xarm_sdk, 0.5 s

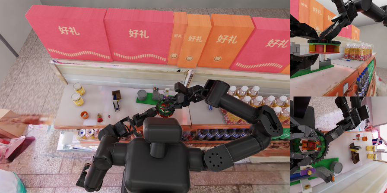R 351 -54 160, 3 67 -74, 100 -4 0, 32. L 328 3 124, 58 -82 1, 1 -1 -100, 42. Camera -167 46 1088, 53 3 -85, 8 -100 1
right.set_servo_cartesian([350.9, -54.0, 159.8, -179.6, -42.2, 87.2])
right.set_gripper_position(266)
left.set_servo_cartesian([328.1, 2.9, 123.9, -89.5, 0.1, -144.8])
left.set_gripper_position(344)

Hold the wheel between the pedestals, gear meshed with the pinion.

right.set_servo_cartesian([354.3, -98.4, 214.6, -179.8, -42.3, 87.3])
right.set_gripper_position(273)
left.set_servo_cartesian([328.1, 2.9, 123.9, -89.6, 0.1, -144.8])
left.set_gripper_position(253)
